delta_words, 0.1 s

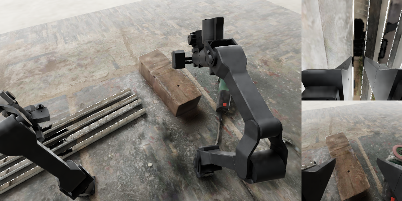R 162 428 498, -10 64 76, 99 -1 14, 86. L -492 685 299, 0 100 0, 54 0 -84, 18. Camera 709, 0 82 57, 100 -1 0

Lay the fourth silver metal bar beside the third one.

R right 0 L right 1 down 9 near 1 tipaway 0 open 18
